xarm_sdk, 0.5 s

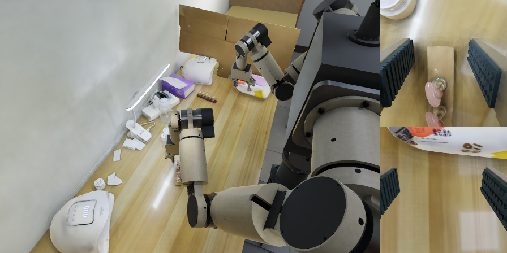R 294 -376 95, -2 -50 -86, -100 3 0, 64. L 420 98 18, 9 -24 -97, -94 -35 0, 43. Camera 166 607 786, 27 -65 -71, -93 -38 0
right.set_servo_cartesian([294.4, -376.0, 95.5, 179.9, -30.3, -91.6])
right.set_gripper_position(717)
left.set_servo_cartesian([420.2, 98.4, 17.5, -180.0, -15.1, -69.3])
left.set_gripper_position(486)

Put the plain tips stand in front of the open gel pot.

right.set_servo_cartesian([294.4, -375.9, 95.4, 179.9, -30.4, -91.7])
right.set_gripper_position(700)
left.set_servo_cartesian([419.9, 98.4, 17.6, -180.0, -15.2, -69.3])
left.set_gripper_position(94)
